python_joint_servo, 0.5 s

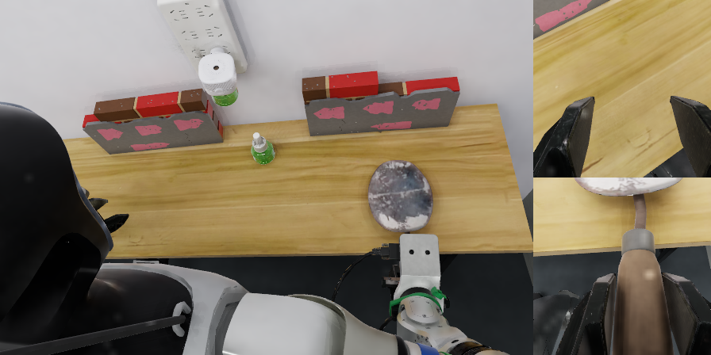R joints 20 -74 43 -16 70 -13 -22, 152 -267 43, 63 1 -77, 2 -100 0, 31. L joints 0 87 -44 -6 -62 -13 -8, 216 252 94, 66 -34 -67, -46 -89 0, 55. Camera -17 -189 717, 43 22 -88, 11 -97 -20
right.servo_j([0.341, -1.297, 0.749, -0.271, 1.218, -0.225, -0.381])
right.gripper.move(0.031)
left.servo_j([-0.005, 1.514, -0.761, -0.108, -1.089, -0.226, -0.137])
left.gripper.move(0.055)

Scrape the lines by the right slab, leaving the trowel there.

right.servo_j([0.317, -1.295, 0.782, -0.269, 1.216, -0.192, -0.373])
right.gripper.move(0.000)
left.gripper.move(0.056)
